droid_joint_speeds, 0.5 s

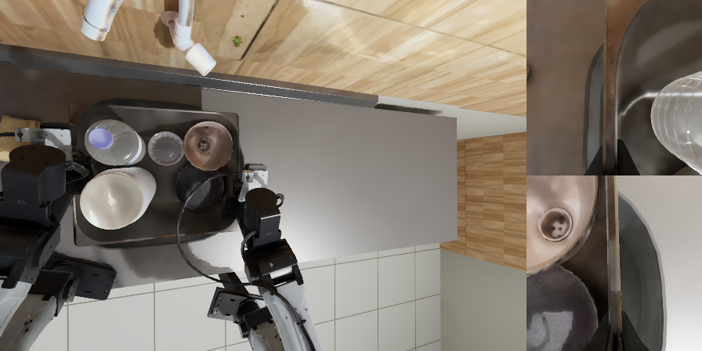R joints 30 84 51 -21 3 10, 325 -53 113, 53 25 -81, 35 -94 -6, 4. L joints 7 61 36 -31 -5 -14, 271 276 109, 54 16 -83, 36 -93 6, 4. Camera 290 100 719, 12 -33 -94, 31 -88 35

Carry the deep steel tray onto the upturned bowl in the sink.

[0.00, 0.12, -0.17, 0.29, 0.00, 0.00, 1.00, -0.01, 0.12, -0.20, 0.32, -0.01, -0.02, 1.00]
